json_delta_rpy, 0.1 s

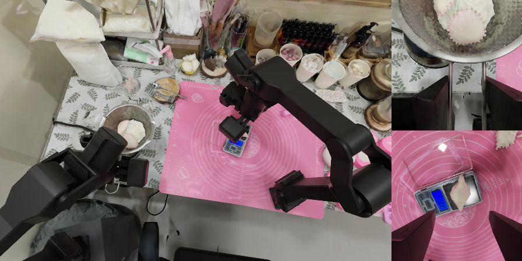R 231 -244 107, -1 0 -100, 53 -85 0, 57. L 185 119 153, 34 -13 -93, -37 -93 0, 30. Camera 29 -50 742, 31 -7 -95, -24 -97 -1

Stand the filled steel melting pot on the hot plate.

{"right": {"grip": 0.67}, "left": {"position": {"x": 4.1, "y": 15.5, "z": -2.5}, "rotation": {"roll": 0.1, "pitch": 0.2, "yaw": -1.0}, "grip": 0.00}}
